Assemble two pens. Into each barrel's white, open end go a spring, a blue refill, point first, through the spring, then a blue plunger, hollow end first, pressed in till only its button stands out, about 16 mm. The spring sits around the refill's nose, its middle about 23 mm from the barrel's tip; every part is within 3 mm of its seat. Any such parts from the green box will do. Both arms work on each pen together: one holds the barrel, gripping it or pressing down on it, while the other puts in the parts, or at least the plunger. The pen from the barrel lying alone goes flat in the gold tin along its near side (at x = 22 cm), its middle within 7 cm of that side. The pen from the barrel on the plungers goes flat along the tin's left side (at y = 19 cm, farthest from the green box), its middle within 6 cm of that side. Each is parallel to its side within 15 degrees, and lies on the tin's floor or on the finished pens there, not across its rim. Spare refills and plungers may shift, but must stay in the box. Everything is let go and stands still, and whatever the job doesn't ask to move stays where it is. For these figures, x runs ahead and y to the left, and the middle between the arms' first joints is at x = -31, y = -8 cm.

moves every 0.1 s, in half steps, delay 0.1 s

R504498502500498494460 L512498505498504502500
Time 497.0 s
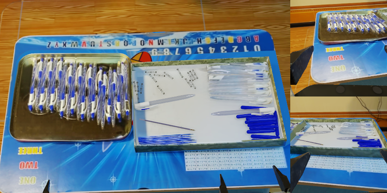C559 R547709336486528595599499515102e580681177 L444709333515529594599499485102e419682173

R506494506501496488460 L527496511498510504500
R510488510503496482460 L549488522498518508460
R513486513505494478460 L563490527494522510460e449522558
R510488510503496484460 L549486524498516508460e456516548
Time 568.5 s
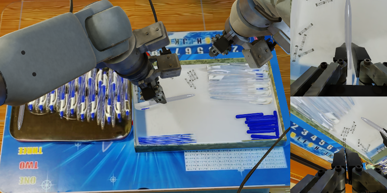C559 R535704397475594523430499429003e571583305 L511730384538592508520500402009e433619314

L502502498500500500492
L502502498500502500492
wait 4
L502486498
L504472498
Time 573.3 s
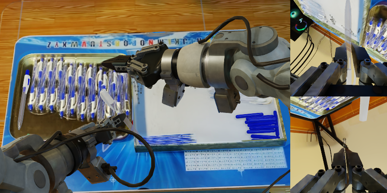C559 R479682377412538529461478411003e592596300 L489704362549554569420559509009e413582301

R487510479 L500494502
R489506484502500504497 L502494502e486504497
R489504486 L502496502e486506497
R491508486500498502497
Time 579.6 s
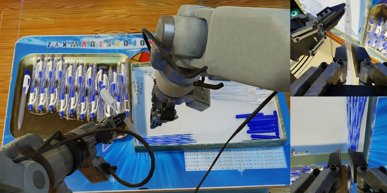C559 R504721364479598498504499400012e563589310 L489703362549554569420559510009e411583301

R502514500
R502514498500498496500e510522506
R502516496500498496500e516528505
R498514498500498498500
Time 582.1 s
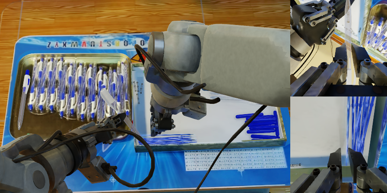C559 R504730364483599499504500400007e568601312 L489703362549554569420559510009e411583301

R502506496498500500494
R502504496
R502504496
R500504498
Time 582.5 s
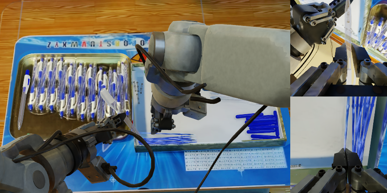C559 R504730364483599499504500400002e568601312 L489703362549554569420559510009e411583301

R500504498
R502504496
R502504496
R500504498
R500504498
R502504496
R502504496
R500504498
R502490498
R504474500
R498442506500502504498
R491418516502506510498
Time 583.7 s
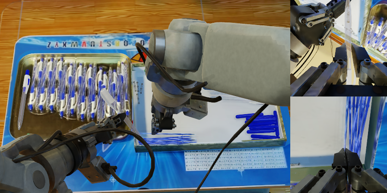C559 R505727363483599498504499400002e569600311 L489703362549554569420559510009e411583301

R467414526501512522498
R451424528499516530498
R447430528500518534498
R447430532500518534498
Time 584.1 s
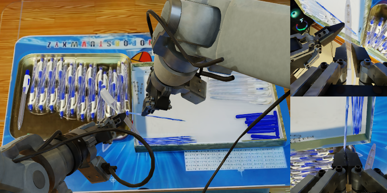C559 R498712367468595500495498400002e575596308 L489703362549554569420559510009e411583301

R445430533500518534498
R446432535500518534498
R448432538500518534498
R450434540500520534498
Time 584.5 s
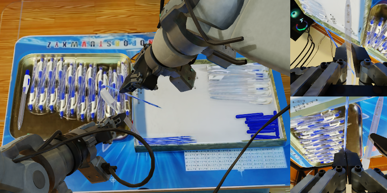C559 R487698373446584504483494402002e582598306 L489703362549554569420559510009e411583301

R450434544500520534499
R452436544500518534499
R452436544499518532499
R452436546497520532499
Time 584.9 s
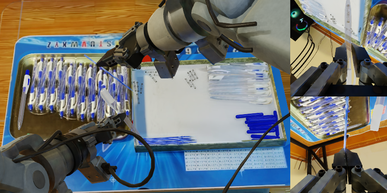C559 R476686381429569511473488405002e586603306 L489703362549554569420559510009e411583301

R453434528498520534499e520538495
R458436510500518534499e532538489
R473458483499510520499
R485480471500502508499
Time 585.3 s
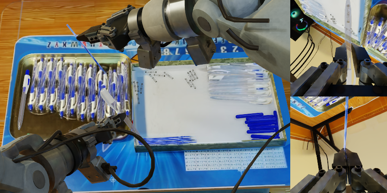C559 R468674385418552521464479409002e589609305 L489703362549554569420559510009e411583301

R495488474500500504499
R497490482
R497490486500502502499
R497488486
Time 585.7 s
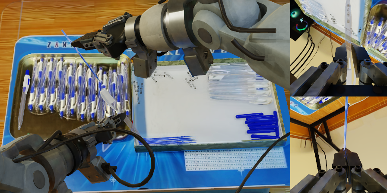C559 R467673381416550522463478410002e593610303 L489703362549554569420559510009e411583301

R499488486502502504499
R497488486
R500494490
R498494494
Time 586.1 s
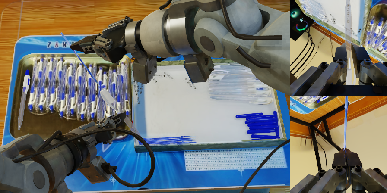C559 R467672378416549522463478410002e595610302 L489703362549554569420559510009e411583301

R500494502
R500494502
R500494502
R500494502
R500496502
hold
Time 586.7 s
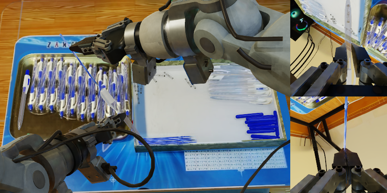C559 R467671378416549523463478410002e595610301 L489703362549554569420559510009e411583301

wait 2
R504504498504496502499
R510510496508494502499
R512516495
R508514496
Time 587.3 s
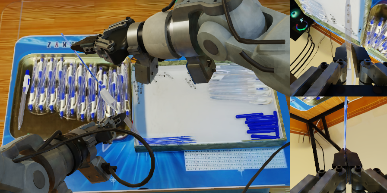C559 R468672378415547523465481408002e596610301 L489703362549554569420559510009e411583301

R502510494
R504512494
R510520490
R515526485
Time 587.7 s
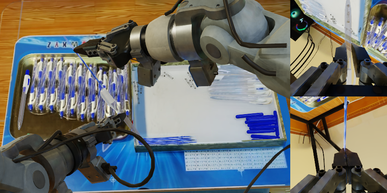C559 R469673377415547523465481408002e597611300 L489703362549554569420559510009e411583301

R523540477
R529546475
R521536481
R515530483
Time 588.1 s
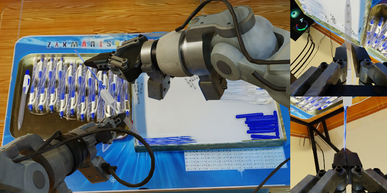C559 R474680374415547523465481408002e601613298 L490703362549554569420560510009e411583301

R515528483
R517532483
R515528485
R510520490
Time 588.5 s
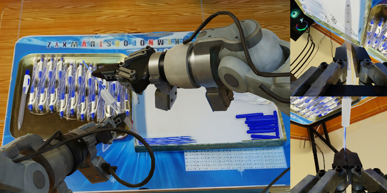C559 R476684371415547523465481408002e603615296 L490703362549554569420560510009e411583301

R508516492
R508514492
R510516492
R510518490
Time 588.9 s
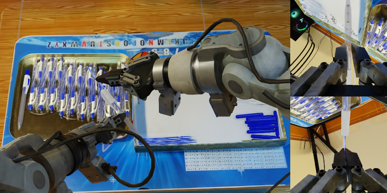C559 R478686370415547523465481408002e604616296 L490703362549554569420560510009e411583301

R508518492
R506514494
R502508496
R500504498
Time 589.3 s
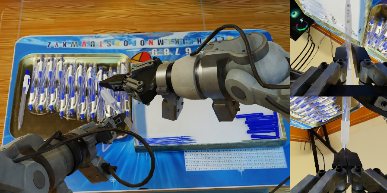C559 R479688369415547523465481408002e605617295 L490703362549554569420560510009e411583301

R500504498
R500504498e502510498
R500504498
hold
hold
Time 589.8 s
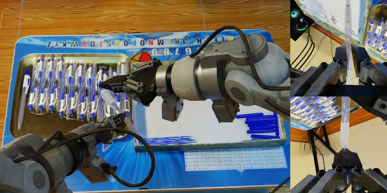C559 R479688369415547522465481408002e605617295 L489703362549554569420559510009e411583301

hold
R500500500500500500514
R500500500500500500511
R502500500500500500508
hold
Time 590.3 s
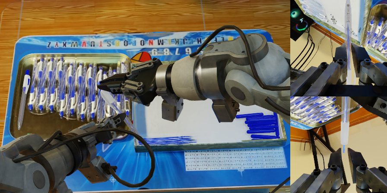C559 R479688369415547522465481408011e605617295 L489703362549554569420559510009e411583301

hold
hold
hold
R506488502
R512476503
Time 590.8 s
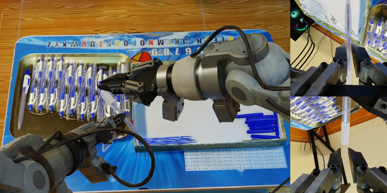C559 R479688369415547522465481408012e605617294 L489703362549554569420559510009e411583301

R531468519501494488506
R543470528501490476506
R560488535503488470505
R565510525502486466500
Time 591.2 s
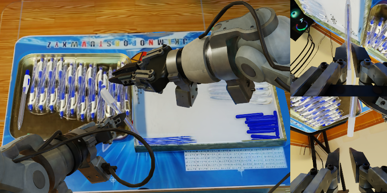C559 R487684372421559516470485406017e604610295 L489703362549554569420559510009e411583301

R571530515500488466500
R567530511501488468500
R544522506501492478500
R544522506501492478500
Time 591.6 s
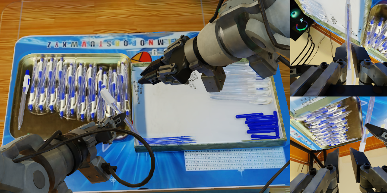C559 R500690373434574510475491404018e601604296 L489703362549554569420559510009e411583301

R556532503501488472500e484486509
R544524506501492480500e488492507
R542522506501492480500
R554530503501488472500
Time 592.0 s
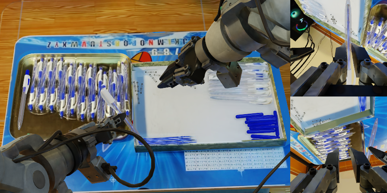C559 R509695373445583507480495402018e599601297 L489703362549554569420559510009e411583301

R542520506501492480500
R544522506501492480500
R558532503501488472500
R542522504499492478500
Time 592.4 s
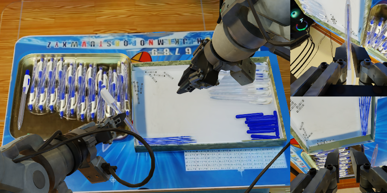C559 R520702373462592503489498401018e594598300 L489703362549554569420559510009e411583301

R542520504501492478500
R558530503501488472500
R542524502499492480500
R544524504501492478500
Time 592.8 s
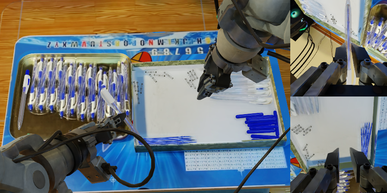C559 R529707374477597500494499400018e589595302 L489703362549554569420559510009e411583301

R558530505501488472500
R542522502499490478500
R544522504501492480500
R552528504501490476500
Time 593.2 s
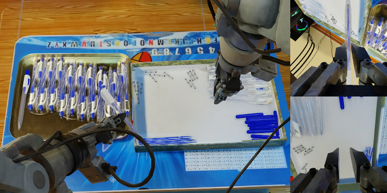C559 R539712374493600500502500400018e585594304 L489703362549554569420559510009e411583301

R544526502501490478500
R532524501499494486500
R526526501500496492500
R524526501500498494500
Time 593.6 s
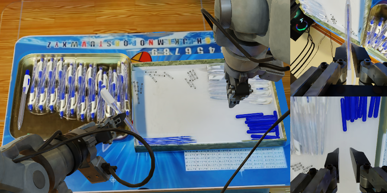C559 R546716374504600500506500400018e582594306 L489703362549554569420559510009e411583301

R518520501500498496500
R514516503502498496500
R512514503
R510512502500498496500
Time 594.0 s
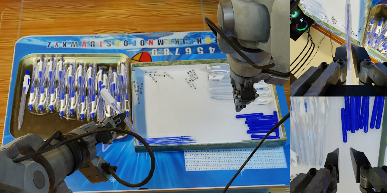C559 R550721374507600500507500400018e581596306 L489703362549554569420559510009e411583301

R510512502
R510510502
R510510502500498498500
R506506502
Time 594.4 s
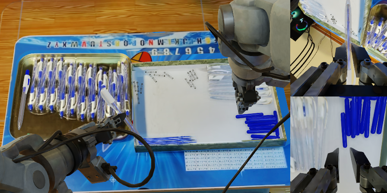C559 R552723374508600500508499400018e581597307 L489703362549554569420559510009e411583301

R504502502
hold
hold
R498510502502498498500
R496520500502496498500
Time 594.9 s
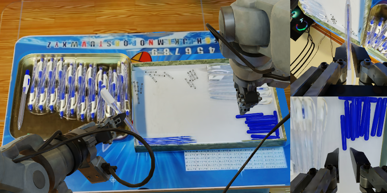C559 R552723375509600500509500400018e581598307 L489703362549554569420559510009e411583301

R494524496500494500500
R496518494
R498514498
R498514500
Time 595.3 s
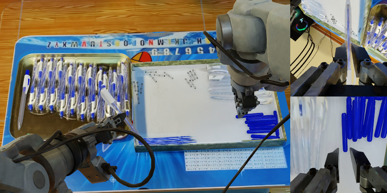C559 R552727374509600501511500401018e580600307 L489703362549554569420559510009e411583301

R498516500
R498512500
R498510502
R498506502500500498482
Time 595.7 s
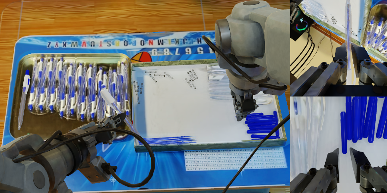C559 R551730374509600500511499401018e580601308 L489703362549554569420559510009e411583301

R500502502500500500482
R500502500500498500490
R500500500500500500495
R500500500500500500495
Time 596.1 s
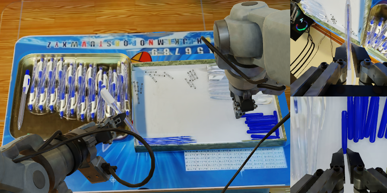C559 R551730374509600500512499401006e579601308 L489703362549554569420559510009e411583301

R500500500500500500495
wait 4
R498484500
R496468502
R478440505500504506495
R462424506500508510495
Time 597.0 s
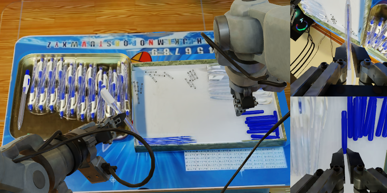C559 R550726374509600500511499401006e580599308 L489703362549554569420559510009e411583301

R430424507499514522495
R406434506497518530495
R416450506497518528495
R430456507499514524495
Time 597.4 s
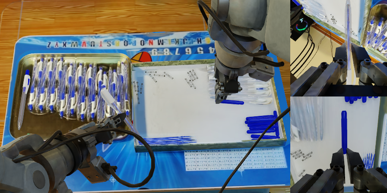C559 R536713374493600498501498400006e582595306 L489703362549554569420559510009e411583301

R438460507499514522495
R462474506501508514495
R446466506499512518495
R420450506497518528495
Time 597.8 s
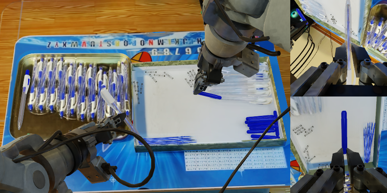C559 R523705375477597498491496400006e584596305 L489703362549554569420559510009e411583301

R402436511498520534495
R406436512498522534495
R407438514498522534495
R407436514498520534495e504502498
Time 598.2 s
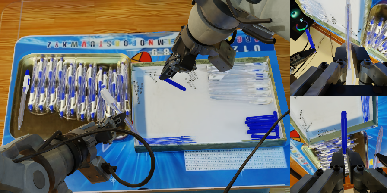C559 R504692378454589502477491403006e586597304 L489703362549554569420559510009e411583301

R409434514498520534495e500500500
R411434516497520532495
R416448504497516528495
R434468495497512520495
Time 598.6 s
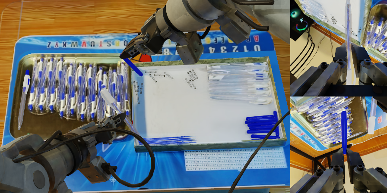C559 R485680381436576509467483407006e587599304 L489703362549554569420559510009e411583301

R447480488499510516495
R460482492499506512495e498492498
R471496483498502508495e496486498
R479504483
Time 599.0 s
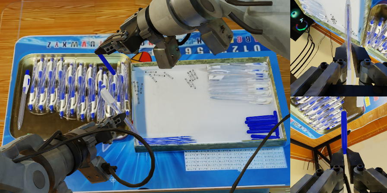C559 R477677380430570511464478409006e588601304 L489703362549554569420559510009e411583301

R483508479500502502495
R485506483
R487504485e498490498
R487502489e494486500
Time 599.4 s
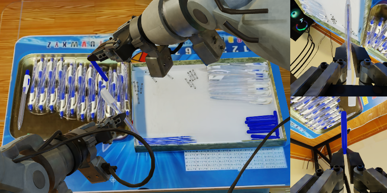C559 R474678376429569512462477410006e588600304 L489703362549554569420559510009e411583301

R489504488500500502495
R487504487
R491504488
R496500496
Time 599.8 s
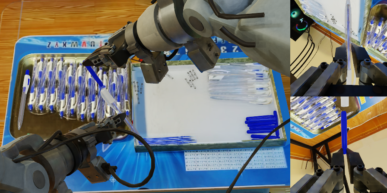C559 R472679374429569512463477410006e587599304 L489703362549554569420559510009e411583301

Re496490500
Re496490500
hold
R498496498
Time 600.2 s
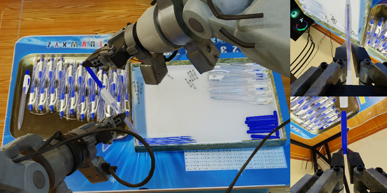C559 R472679374428569513462477410006e587598304 L489703362549554569420559510009e411583301

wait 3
R502504500
R502506498500500498495
R504506498
R504506496
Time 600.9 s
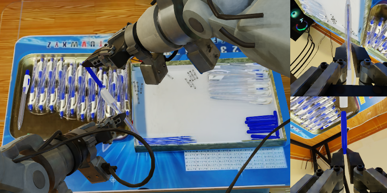C559 R472680374429569512463477410006e587598304 L489703362549554569420559510009e411583301

R504506498
R504506498e494488500
R506506500e494488498
R504506498
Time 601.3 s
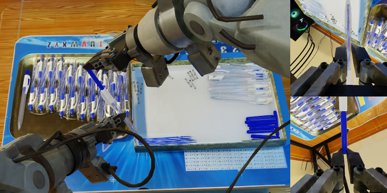C559 R473681374429569512462477410006e587597304 L489703362549554569420559510009e411583301

R502504498
hold
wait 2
R504506496
R508512494
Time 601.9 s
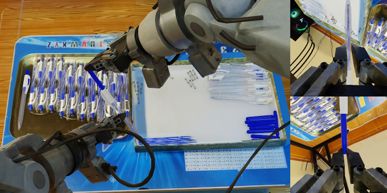C559 R473681373429569512463477410006e587596303 L489703362549554569420559510009e411583301

R512516493
R512518491
R512516491
R512516491
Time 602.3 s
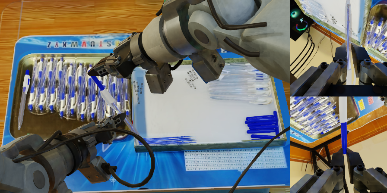C559 R475684372429569512463478410006e588597303 L489703362549554569420559510009e411583301

R512516491
R514518491
R508512494
R508512496
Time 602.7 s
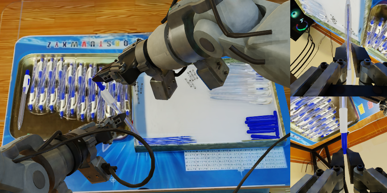C559 R477686370429569512463478410006e590598302 L490703362549554569420560510009e411583301

R508510496
R508512494
R508512494
R510512494
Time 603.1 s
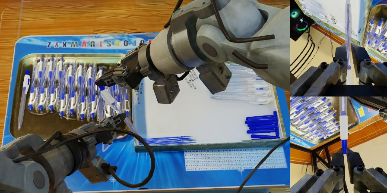C559 R478688369429569512463478410006e591599302 L490703362549554569420559510009e411583301

R510514494
R508512496
R508510498
R506508498
